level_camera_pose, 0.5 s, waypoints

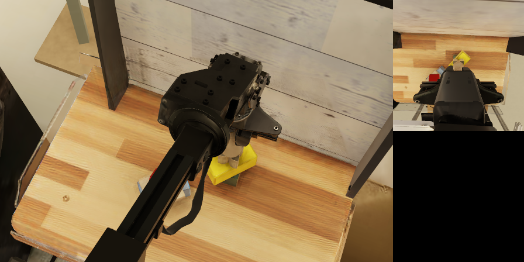R 40 631 282, 6 99 14, 94 -1 -34, 18. Camera 771, 0 91 41, 100 0 0
R510658320506599514594499466018

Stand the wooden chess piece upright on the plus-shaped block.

R510658320506599512594499466040
